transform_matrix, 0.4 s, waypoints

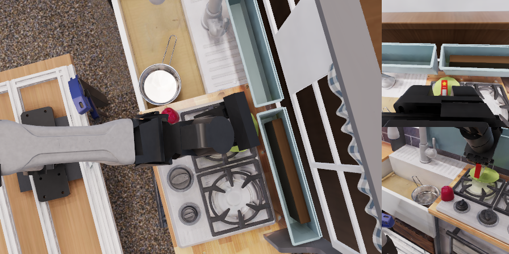R 391 -38 73, 74 5 -67, 6 -100 -2, 9. Camera 306 -71 894, 2 6 -100, 97 -23 0
matrix: 0.673 0.059 0.738 0.391 0.028 -0.998 0.054 -0.038 0.740 -0.016 -0.673 0.073; gripper: 0.009

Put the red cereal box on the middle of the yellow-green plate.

matrix: 0.668 0.025 0.743 0.399 0.014 -1.000 0.021 -0.041 0.744 -0.004 -0.669 0.056; gripper: 0.010
